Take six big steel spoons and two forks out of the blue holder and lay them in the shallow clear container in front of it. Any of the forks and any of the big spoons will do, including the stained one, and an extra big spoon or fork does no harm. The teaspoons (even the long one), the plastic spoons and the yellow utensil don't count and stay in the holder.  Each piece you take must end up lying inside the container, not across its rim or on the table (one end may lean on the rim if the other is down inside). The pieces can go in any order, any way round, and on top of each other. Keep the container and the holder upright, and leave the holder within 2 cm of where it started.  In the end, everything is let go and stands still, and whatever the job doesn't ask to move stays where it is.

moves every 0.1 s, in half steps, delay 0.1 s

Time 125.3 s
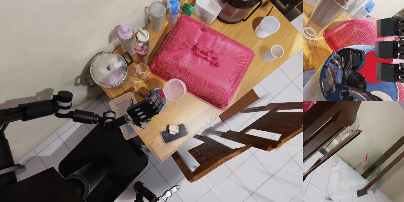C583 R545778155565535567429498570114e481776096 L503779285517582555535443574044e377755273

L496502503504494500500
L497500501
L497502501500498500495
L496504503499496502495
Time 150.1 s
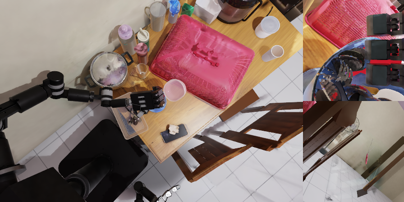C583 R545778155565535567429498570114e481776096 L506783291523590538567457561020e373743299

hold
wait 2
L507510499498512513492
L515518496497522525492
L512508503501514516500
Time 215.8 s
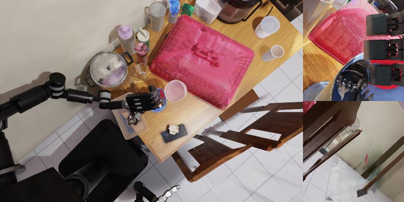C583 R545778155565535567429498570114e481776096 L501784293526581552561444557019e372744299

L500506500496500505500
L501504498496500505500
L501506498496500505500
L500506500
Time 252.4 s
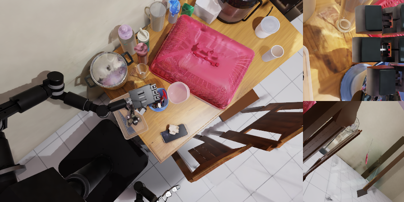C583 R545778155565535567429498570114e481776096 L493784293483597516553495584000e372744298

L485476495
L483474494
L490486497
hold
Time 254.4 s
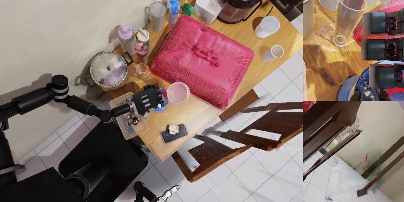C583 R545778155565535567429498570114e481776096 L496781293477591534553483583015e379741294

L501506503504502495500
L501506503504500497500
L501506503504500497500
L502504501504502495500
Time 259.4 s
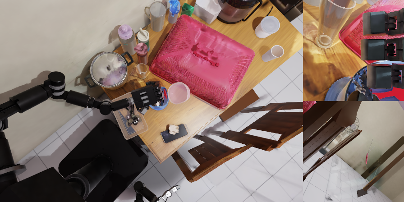C583 R545778155565535567429498570114e481776096 L499784299492592538558473577011e374742298

hold
L496508503488500503500
L493516505476500504500
L493518510475502501500
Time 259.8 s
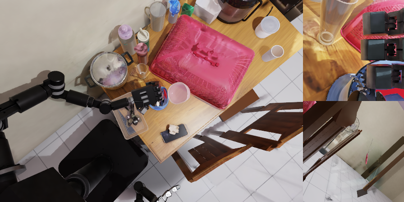C583 R545778155565535567429498570114e481776096 L499785298491594532559479578011e373742299

L494520517479504498500
L495516515487504498500
L495508506501502498490
L495504497506500496490
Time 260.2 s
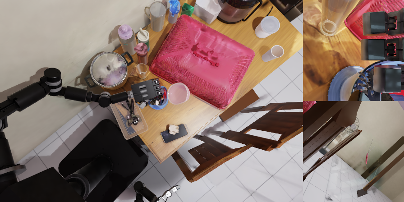C583 R545778155565535567429498570114e481776096 L498788301492598519560489579005e370742302

L493504492511498492500
L492506489514498489500
L495504493510500494500
hold
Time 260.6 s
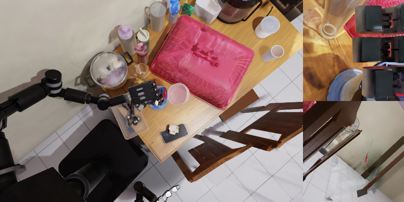C583 R545778155565535567429498570114e481776096 L496789300498596527558480579000e369744301

L494490499
L487480500
L480474499494492499500
L476470499489484499500
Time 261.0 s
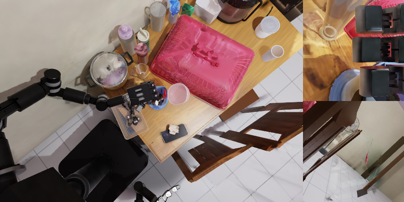C583 R545778155565535567429498570114e481776096 L494787300497596527557479579000e367744302

L480480499482478500500
L488492501479474498500
L490496497479472498500
L489492499480470499500
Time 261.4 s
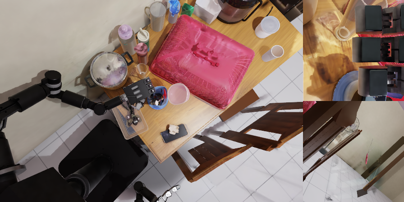C583 R545778155565535567429498570114e481776096 L490783300494599515543489590000e367746300

L494496499487482498500
hold
hold
hold
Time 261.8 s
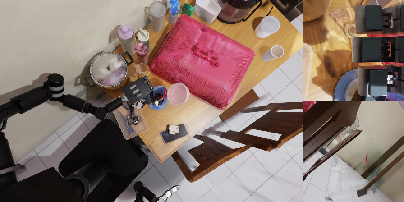C583 R545778155565535567429498570114e481776096 L489782300494600507533496594000e370748296

hold
L505482498505508504516
L509466495510514507516
L512466493512518508506
L512472493514518509500
L510486494508514506500
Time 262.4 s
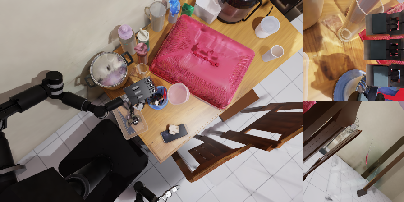C583 R545778155565535567429498570114e481776096 L491777299489598515543491590017e371744299

L506496496505508503500
L504500497505506503500
L504500497505506503500
L504498497504506502500
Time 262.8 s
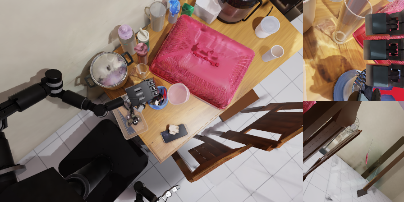C583 R545778155565535567429498570114e481776096 L493775297488597521550488586016e371742301

L504498497503506504500
hold
hold
hold
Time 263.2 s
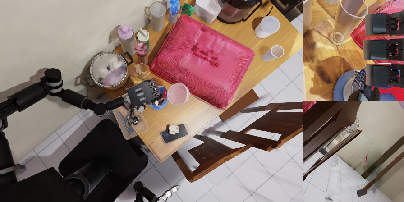C583 R545778155565535567429498570114e481776096 L493775297487597523552487584016e372741302

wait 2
L502508510501498498511
L503518517501494498511
L502520519501492498500
L502520519499494497500
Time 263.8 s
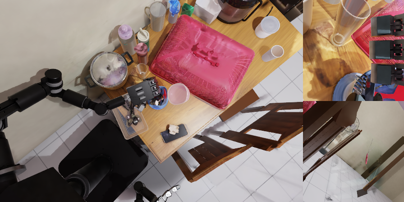C583 R545778155565535567429498570114e481776096 L493778300487596523550486586028e371742301

L502520519499494497500
L500518518500494500500
L500520509499492497500
L501524503499490497500
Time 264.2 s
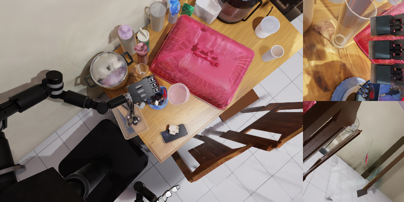C583 R545778155565535567429498570114e481776096 L494782304488597521545486588027e372744299

L500526500501492498500
L500512491498496495495
L497506483496500494495
L498502481496502494500
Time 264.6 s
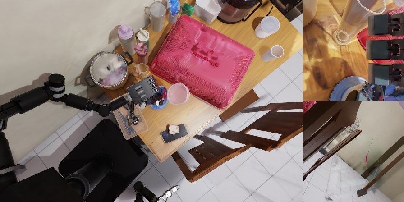C583 R545778155565535567429498570114e481776096 L494785303490598520540486590022e372747295

L499502484497502496500
L498502486497502496500
L498502486497502496500
L499500488497502496500
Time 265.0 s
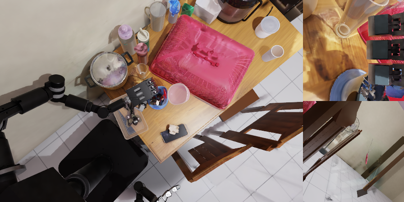C583 R545778155565535567429498570114e481776096 L494786299494598517541487590023e371748295

L499500488
L498502490499502497500
L501502489
L500500491499502497500
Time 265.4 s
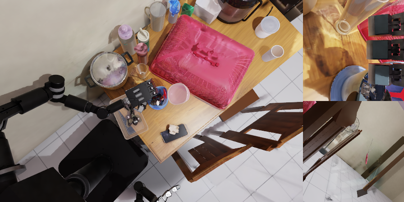C583 R545778155565535567429498570114e481776096 L493785297496599516542487590023e370749294

L499500493
L499502493499500497500
L499502493
L499502493499500497500
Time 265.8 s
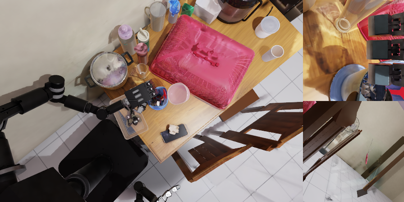C583 R545778155565535567429498570114e481776096 L493786296498599516542487590023e369749294

L500500496
L502502496500504500493
L502502496500506500493
L503502495
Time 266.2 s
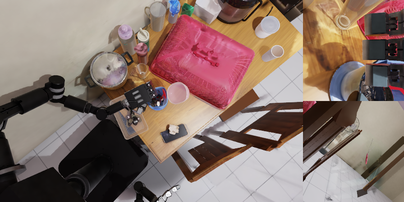C583 R545778155565535567429498570114e481776096 L493786294499599515544487589015e369750294

L504504497498504499500
L504502497499506497500
L502502496501506498500
L501502498502506501500
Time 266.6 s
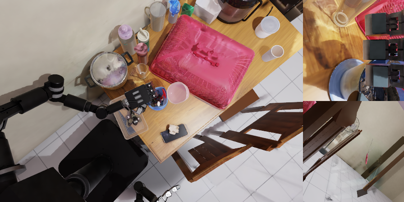C583 R545778155565535567429498570114e481776096 L494786293501599514547487587016e368749295

L502502496
L504504497500504500500
L502502496
hold
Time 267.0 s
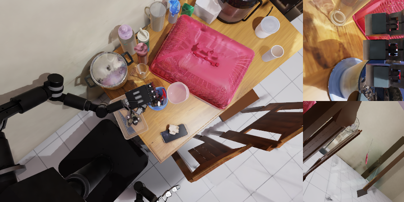C583 R545778155565535567429498570114e481776096 L495787293502599515549486586016e368749296

hold
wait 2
L498502499
L495502497502502501500
L495502496
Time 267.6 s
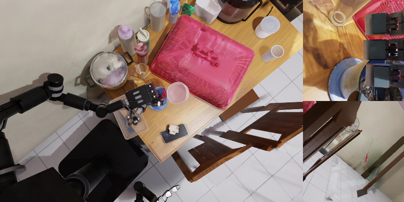C583 R545778155565535567429498570114e481776096 L494787293501599515550486586016e368749297

L495502496501502503500
hold
L496502498
L496502498500502500500
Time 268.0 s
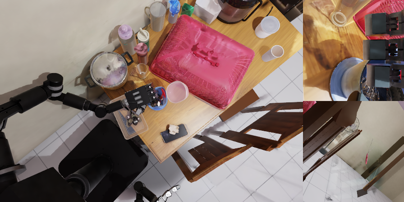C583 R545778155565535567429498570114e481776096 L493787292500599516551486585016e367748297

L496502498
L497502496501502503500
L497502496
L497502496
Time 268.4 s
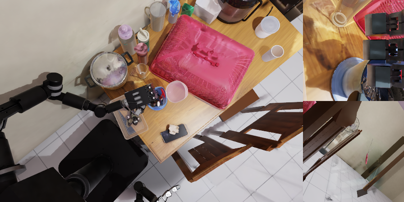C583 R545778155565535567429498570114e481776096 L493787292500599517552486584016e367748298

L497502496500502500500
L495502496
L495502497501502503500
L496502498
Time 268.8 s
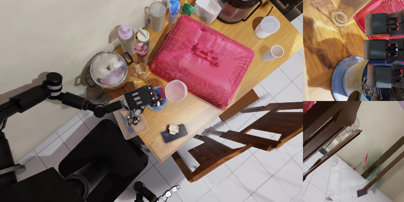C583 R545778155565535567429498570114e481776096 L492788291499599517553486584016e366748298

L497502496
hold
hold
hold
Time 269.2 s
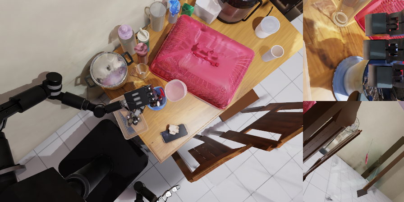C583 R545778155565535567429498570114e481776096 L492788291499598517554486583016e366748299

hold
L505500503503502504500
L512500508506502505500
L514498509506502505500
L510498503
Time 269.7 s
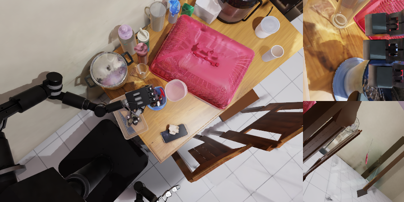C583 R545778155565535567429498570114e481776096 L493788292496598520555485582016e367747298

L509498504504500502500
L510498507505500504500
L509498504
L510498503502500501500
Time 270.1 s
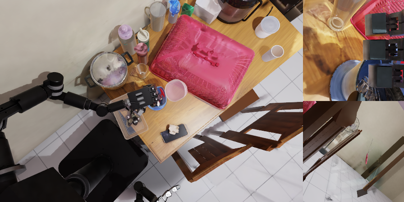C583 R545778155565535567429498570114e481776096 L495788293494597523556485582016e369746298

L509498504504502502500
L505498503
L505498503503500504500
L505500504
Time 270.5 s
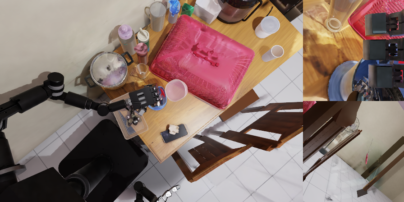C583 R545778155565535567429498570114e481776096 L496788294492597525557484581016e371745298

L505500503
L505500503502500501500
L505498503
L504498502502500501500
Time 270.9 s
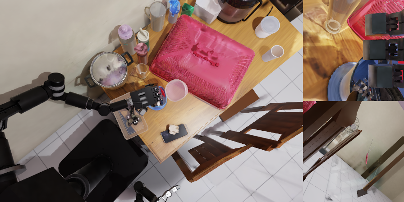C583 R545778155565535567429498570114e481776096 L497788294491596526557484581016e372745297

L504498502504500502500
L505500503
hold
L502500501501502503500
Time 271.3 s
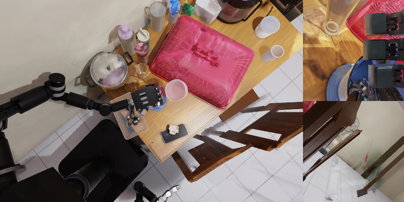C583 R545778155565535567429498570114e481776096 L498788295490596527557483580016e373744296

L504498502
L505498503
L505498503502500501500
L504498502
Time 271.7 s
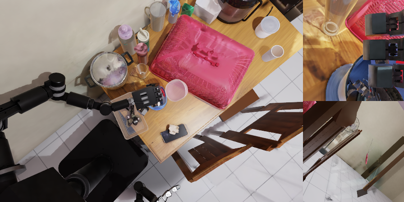C583 R545778155565535567429498570114e481776096 L499788295489595528558483580016e374744296

L504500502502500501500
hold
hold
hold
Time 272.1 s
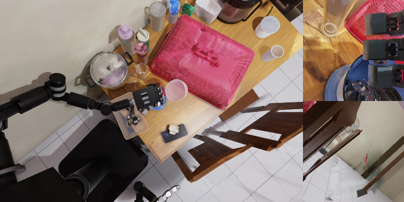C583 R545778155565535567429498570114e481776096 L499788295489595529558483580016e375744296

hold
L496500498499498502500
L492504498496496503500
L491506491499496502485
L491508487504498500485
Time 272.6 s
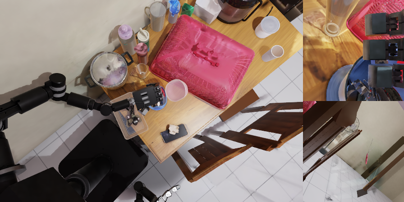C583 R545778155565535567429498570114e481776096 L498788295487595528557484581008e375744296

L493508488
L495506491503500499500
L498502495
hold
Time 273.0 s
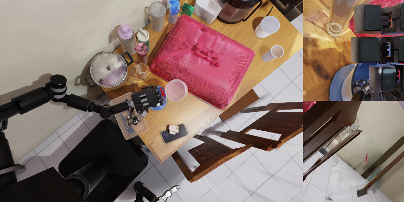C583 R545778155565535567429498570114e481776096 L497789293487594530556482581000e374745295

L495490497
L488480497
L483472494
L479468492
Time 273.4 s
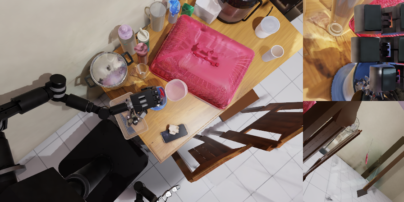C583 R545778155565535567429498570114e481776096 L495787291487594530557482580000e373745296

L479464492
L477462493
L487478496
L497496501
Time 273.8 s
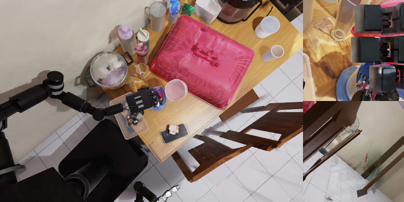C583 R545778155565535567429498570114e481776096 L491779290487595530557482580000e371744299

hold
hold
hold
hold
L488470483502496501500
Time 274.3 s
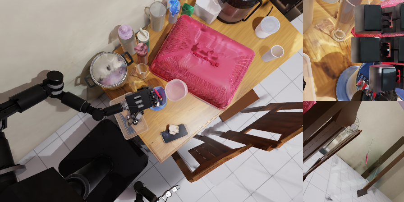C583 R545778155565535567429498570114e481776096 L491779290487595530556482581000e371743299

L476438466505492504500
L473430460503490504500
L473430460504490502500
L472432462503490504500
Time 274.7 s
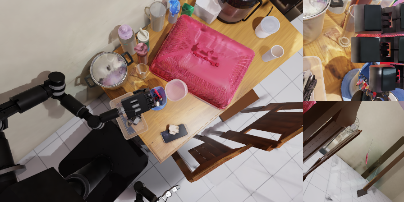C583 R545778155565535567429498570114e481776096 L486767284483593533552480583000e375741297

L473430460503490504500
L473430460504490502500
L473430460504490502500e537498451
L476456473503494504500e521506461
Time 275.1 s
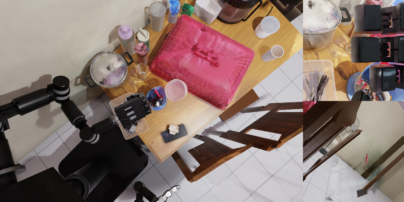C583 R545778155565535567429498570114e481776096 L479752276478591535546478586000e383739291

L477482482
L476490490502498505500
L478488491502498505500
L478486489501500503500e502512479
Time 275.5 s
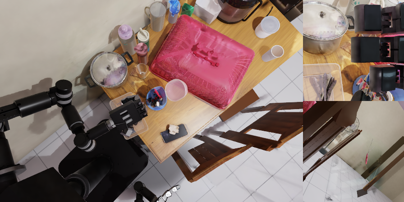C583 R545778155565535567429498570114e481776096 L474747273474590535544479587000e386739286

L478486489503500504500e501516476
L477500493502500505500
L477510498501502507500
L476514499501504507500
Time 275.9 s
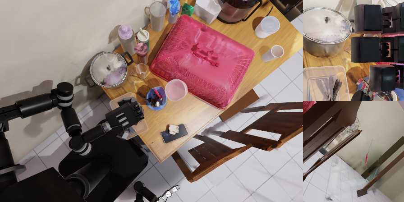C583 R545778155565535567429498570114e481776096 L470745271472588537546478586000e386741283

L476512499504504506500e486522493
L475512501504502506500e484526488
L476514499501502507500
L476514499501502507500
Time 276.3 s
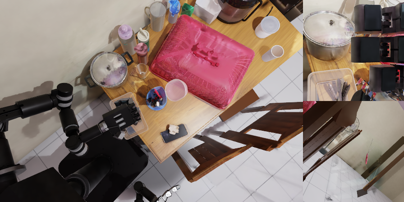C583 R545778155565535567429498570114e481776096 L464748270468586540549479584000e383745283

L482510500
L486514502503502504500
L488520503504504506500e482524491
L488524503501504507500e479526488
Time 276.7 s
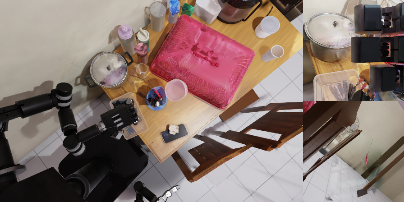C583 R545778155565535567429498570114e481776096 L460751271465584542551480583000e381746283

L487526500499502506500
L486524502504502506500
L485524504504502506500
L485524504501502507500
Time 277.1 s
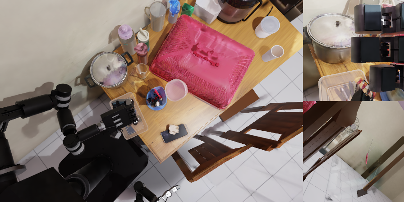C583 R545778155565535567429498570114e481776096 L457756271462582544554481582000e377750282

L490518502e485518490
L492518503503502504500e482522487
L492524503502504505500
L492526503502504505500
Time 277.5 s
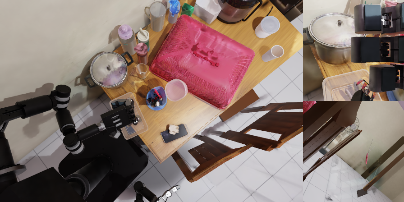C583 R545778155565535567429498570114e481776096 L455760272460579546556482581000e374753282

L491526505504502506500
L492526503502502505500
L492526503501502507500e482518491
L491526505503502508500e481518489
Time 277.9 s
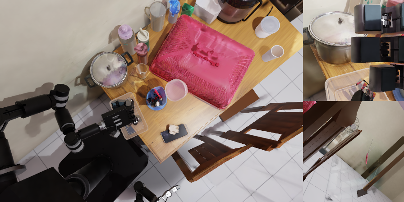C583 R545778155565535567429498570114e481776096 L453766273457577548559483579000e371755283

L493522501
L495520502501502503500
L494524504502502505500
L492528503502502505500
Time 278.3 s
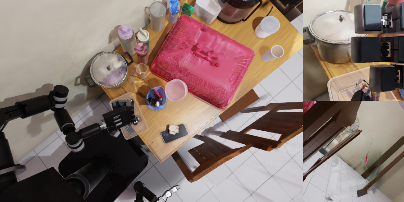C583 R545778155565535567429498570114e481776096 L452771273455575549560484578000e368758282

L492528503502502505500e478514494
L494526504e479516492
L495526502501502503500
L495518502
